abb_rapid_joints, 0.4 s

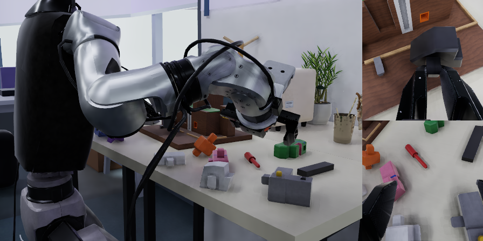R joints 11 -58 -41 -8 35 47 62, 236 -300 98, 69 49 -53, 44 -87 -23, 82. L joints -7 32 6 -51 -52 79 9, 263 106 63, 71 -38 -59, -47 -88 0, 14. Camera -232 -733 236, 55 81 -19, 83 -56 0
T_ROB_R: MoveAbsJ [10.8,-57.8,-40.8,-7.6,34.7,47.0,61.5], vmax, fine, tool0;
T_ROB_R: g_MoveTo 81.8;
T_ROB_L: MoveAbsJ [-7.3,32.3,5.7,-50.9,-52.1,78.8,9.3], vmax, fine, tool0;
T_ROB_L: g_MoveTo 13.7;

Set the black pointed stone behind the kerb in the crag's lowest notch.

T_ROB_L: MoveAbsJ [-15.7,19.0,11.6,-44.5,-62.6,88.7,36.8], vmax, fine, tool0;
T_ROB_L: g_MoveTo 0.4;
